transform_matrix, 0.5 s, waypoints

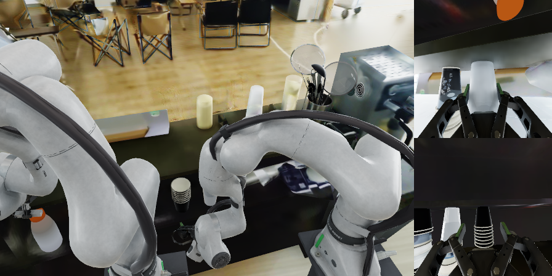R 378 107 62, 86 18 -47, -20 98 0, 90. L 441 639 390, 88 -7 -47, 7 100 -1, 69. Camera -462 205 1209, 76 -15 -63, -18 -98 1
right matrix: -0.463 -0.200 0.863 0.378 -0.098 0.980 0.175 0.107 -0.881 -0.003 -0.473 0.062; gripper: 0.090
left matrix: -0.472 0.072 0.879 0.441 0.029 0.997 -0.066 0.639 -0.881 -0.006 -0.473 0.390; gripper: 0.069

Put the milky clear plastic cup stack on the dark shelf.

right matrix: -0.464 -0.206 0.861 0.378 -0.100 0.978 0.181 0.107 -0.880 -0.002 -0.475 0.062; gripper: 0.091
left matrix: -0.467 0.072 0.881 0.418 0.029 0.997 -0.065 0.642 -0.884 -0.005 -0.468 0.421; gripper: 0.029
